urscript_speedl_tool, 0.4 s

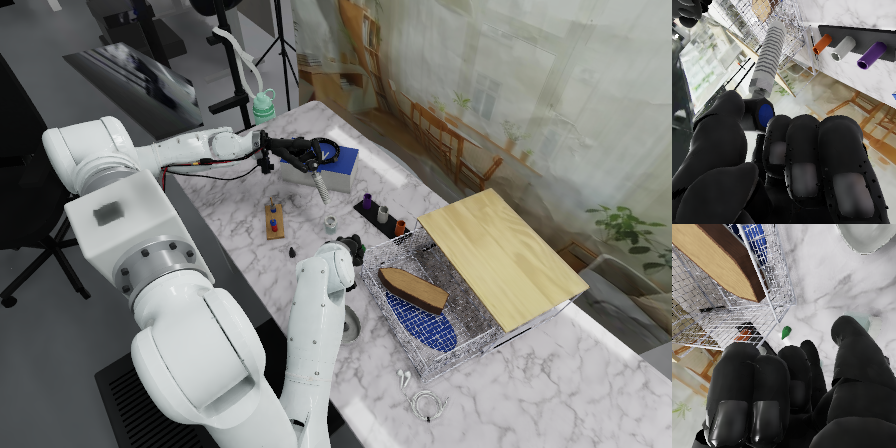R 14 822 477, -19 98 3, -44 -6 -89, 25, tips 2 -125 192, 18 -150 188, 11 -119 114, 15 -111 103, 21 -115 96. L -66 704 727, 60 20 -78, 79 0 61, 27, tips -28 136 201, -21 163 200, -11 118 119, -7 114 105, 2 117 92. Camera 964, 0 80 60, 100 0 0

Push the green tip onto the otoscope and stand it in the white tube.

speedl(in_tool([-0.043, -0.132, -0.009, 0.14, -0.19, 0.40]), a=5) # right
rq_move(178) # right
set_thumb([0.000, 0.000, 0.000]) # right
set_index([0.000, 0.000, 0.000]) # right
set_middle([0.000, 0.000, 0.000]) # right
set_ring([0.000, 0.000, 0.000]) # right
set_little([0.000, 0.000, 0.000]) # right
speedl(in_tool([0.000, 0.000, 0.000, 0.00, 0.00, 0.00]), a=5) # left
rq_move(255) # left
set_thumb([0.000, 0.000, 0.000]) # left
set_index([0.000, 0.000, 0.000]) # left
set_middle([0.000, 0.000, 0.000]) # left
set_ring([0.000, 0.000, 0.000]) # left
set_little([0.000, 0.000, 0.000]) # left
